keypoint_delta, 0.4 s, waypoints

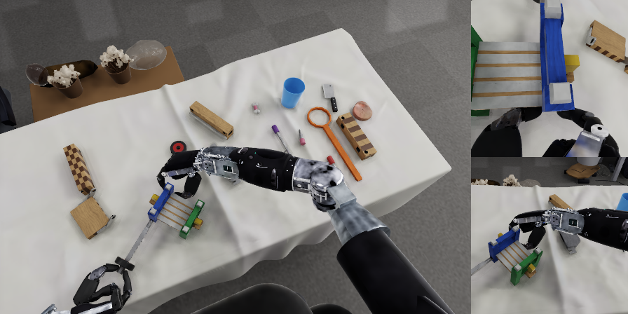R -162 728 266, -51 77 -38, -82 -32 47, 17, tips 27 21 142, 16 61 140, 2 26 75, -14 30 76, -32 34 79. L -252 727 79, 36 33 87, 87 21 -44, 13, tips -15 30 139, -5 67 134, 6 33 70, 22 35 69, 39 39 69. Camera 764, 1 89 45, 100 -1 0

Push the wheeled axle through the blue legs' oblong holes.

R500500500486495508514505492t500500500i500500500 L509499521489497505512502493t500500500r500500500
